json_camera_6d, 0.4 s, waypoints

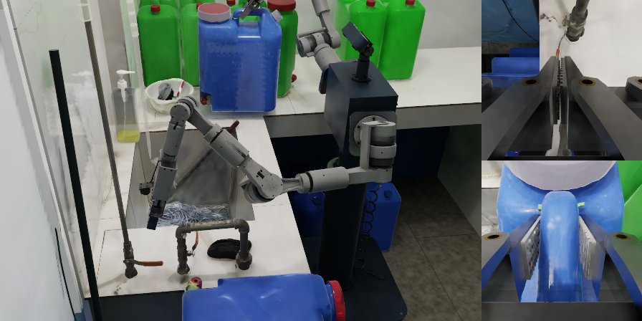R 9 -568 1994, -67 61 42, -3 -59 80, 27. L -234 165 1367, -28 86 42, -12 -47 88, 1. Camera 1096, 0 -83 -56
{"right": {"position": [0.009, -0.568, 1.994], "rotation": [-0.740, -0.527, -0.418, -0.032, -0.593, 0.804], "gripper": 0.027}, "left": {"position": [-0.234, 0.165, 1.367], "rotation": [-0.953, -0.193, -0.234, -0.119, -0.469, 0.875], "gripper": 0.001}}

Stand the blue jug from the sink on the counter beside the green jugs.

{"right": {"position": [0.017, -0.566, 2.037], "rotation": [-0.749, -0.537, -0.389, -0.014, -0.574, 0.819], "gripper": 0.000}, "left": {"position": [-0.234, 0.166, 1.367], "rotation": [-0.953, -0.192, -0.234, -0.120, -0.469, 0.875], "gripper": 0.001}}
